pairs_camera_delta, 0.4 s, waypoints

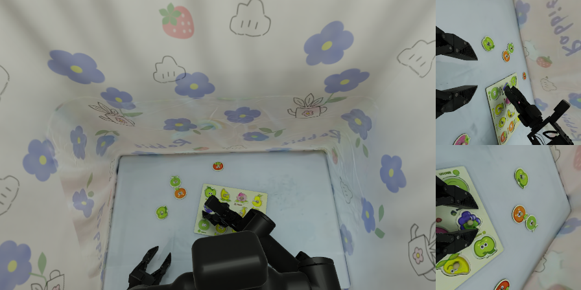R -39 273 1257, -50 -2 86, 59 -74 32, 41. L -212 416 1115, 39 -50 77, 90 39 -20, 51. Camera 1291, -2 -41 -91

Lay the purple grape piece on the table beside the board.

R: position x=-2 y=+1 z=+9 rotation rx=+0.3 ry=-0.3 rz=+0.2 grip=-41 | L: grip=+1
